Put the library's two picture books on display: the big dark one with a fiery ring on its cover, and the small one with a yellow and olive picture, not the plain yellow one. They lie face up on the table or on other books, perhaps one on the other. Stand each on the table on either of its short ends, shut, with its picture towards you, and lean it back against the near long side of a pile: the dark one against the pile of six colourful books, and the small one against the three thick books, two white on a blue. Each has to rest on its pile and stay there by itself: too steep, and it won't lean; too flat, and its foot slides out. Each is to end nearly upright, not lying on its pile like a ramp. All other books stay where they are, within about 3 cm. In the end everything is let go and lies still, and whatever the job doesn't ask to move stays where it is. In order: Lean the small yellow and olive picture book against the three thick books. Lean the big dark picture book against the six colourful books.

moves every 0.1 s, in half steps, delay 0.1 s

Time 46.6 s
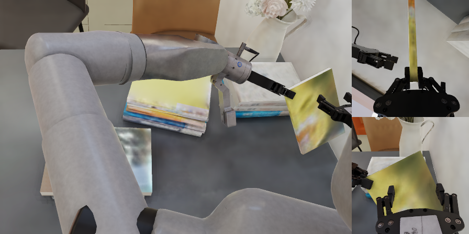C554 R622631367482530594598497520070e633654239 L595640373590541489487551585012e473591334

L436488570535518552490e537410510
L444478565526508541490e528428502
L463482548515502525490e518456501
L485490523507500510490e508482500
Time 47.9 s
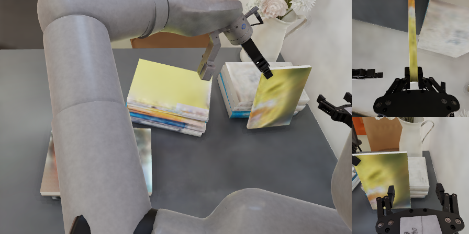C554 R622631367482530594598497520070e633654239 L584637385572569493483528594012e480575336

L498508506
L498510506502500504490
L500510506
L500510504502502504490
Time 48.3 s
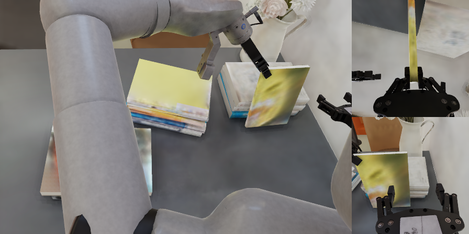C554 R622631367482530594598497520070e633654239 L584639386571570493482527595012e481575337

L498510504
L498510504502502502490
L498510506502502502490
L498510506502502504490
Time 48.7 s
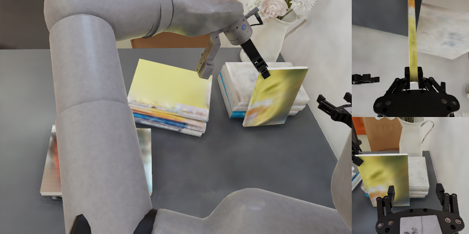C554 R622631367482530594598497520070e633654239 L583640387570571494483525595012e482575337

L500510504
L500508504
L498506502
L498504500
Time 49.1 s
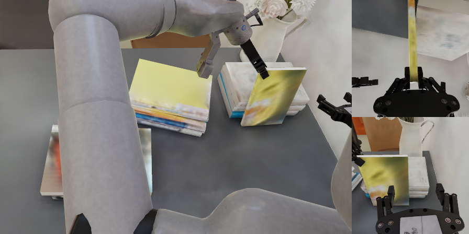C554 R622631367482530594598497520070e633654239 L583641388569572494483524596012e483575337

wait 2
L500502500502500502540
L500502500502500502540
L500502498500500500535
L498502500500500500516
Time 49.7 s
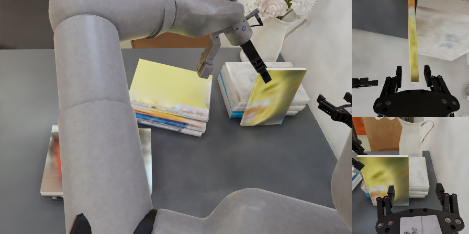C554 R622631367482530594598497520070e633654239 L583641388569572494483523596050e483575337

hold
hold
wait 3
L492492500
L484484501
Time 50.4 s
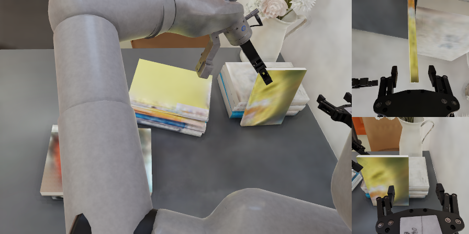C554 R622631367482530594598497520070e633654239 L583641388569572494483523596054e482575337

L478476503
L478476503
L480480503
L484488497498492492500
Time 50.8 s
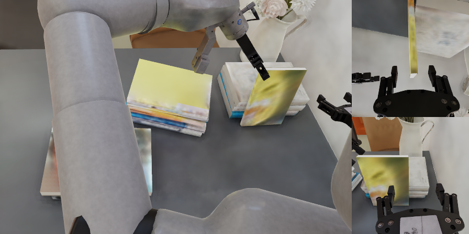C554 R622631367482530594598497520070e633654239 L579637388569572494483523596054e478574336

L486496493497486486500
L487500489497486484500
L489498489495488484508
L489498489495488484508
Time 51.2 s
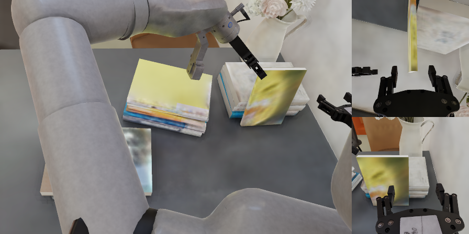C554 R622631367482530594598497520070e633654239 L577636387576565500477527593056e470576333

L489498491497488486505
L491500490497490488500
L494498492497492490505
L494498494497492490505
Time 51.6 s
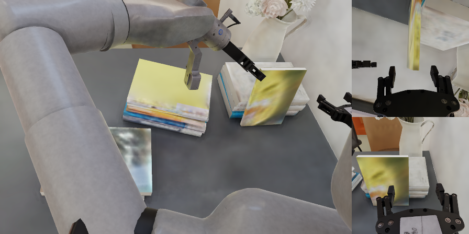C554 R622631367482530594598497520070e633654239 L575636385581558505472531591062e464579330

L496498494497492490500
L494500494497492490500
L494498494497492490500
L494498494498494492500
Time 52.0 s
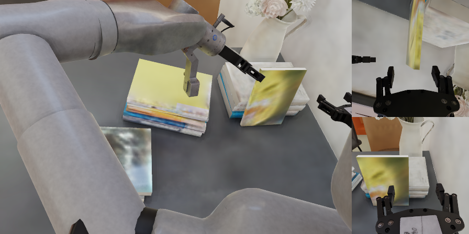C554 R622631367482530594598497520070e633654239 L573636385585553509469534589065e459582328

L496498494498494492500
L496498496497492490500
L494500494497492490500
L494500494498492492500
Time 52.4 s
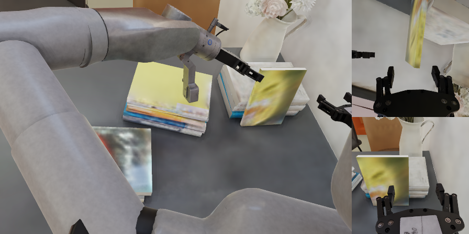C554 R622631367482530594598497520070e633654239 L572636383587547513467538586065e456584325

L494500494498492492500
L494498494500494492500
L496500496500496494500
hold
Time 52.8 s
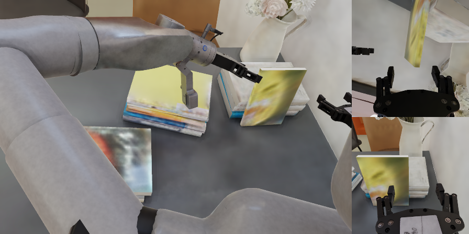C554 R622631367482530594598497520070e633654239 L571636383589543516465539585065e453585324

hold
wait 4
Le500502500
L502498496496500496500e498510498
L501498488492500492500e492520494
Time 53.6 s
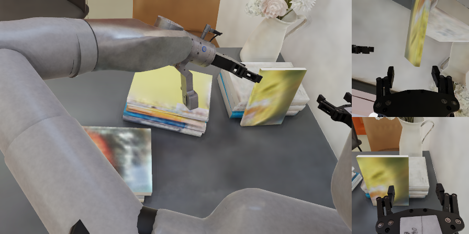C554 R622631367482530594598497520070e633654239 L572635383589542516466541585065e453587323

L499500484489500489500e487532489
L495498480487498485500e483540483
L489498481485498483500e479546477
L481496483483496483500e476548469
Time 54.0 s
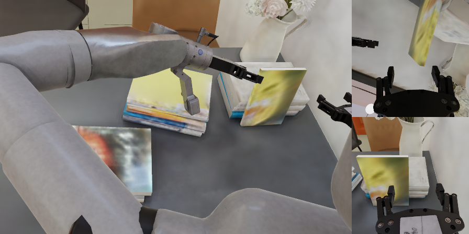C554 R622631367482530594598497520070e633654239 L571634379593534514470551580065e450593320

L469496488485494483500e474550463
L459496488485492481500e470548456
L449498491485490483500e469542450
L442500493485490485500e469536446
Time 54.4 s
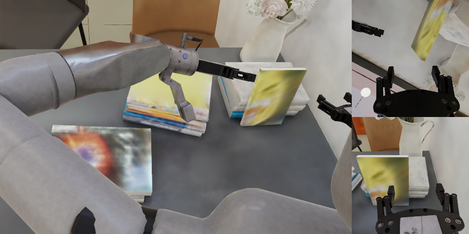C554 R622631367482530594598497520070e633654239 L562633377596522516473564572065e443603310

L434500494487490487500e469530442
L428502494489490491500e469520440
L425502492490490493500e469510442
L425504492492490496500e471502444
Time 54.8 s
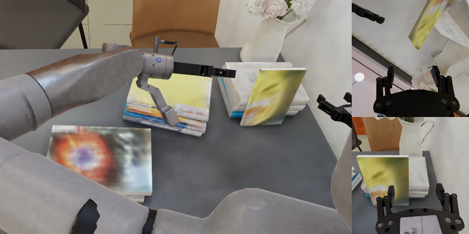C554 R622631367482530594598497520070e633654239 L549632376596517521473570566065e438606301

L429504490494492498500e473494447
L437502487494494500500e477488453
L443502485494496504500e480484459
L451500483496498504500e482482465
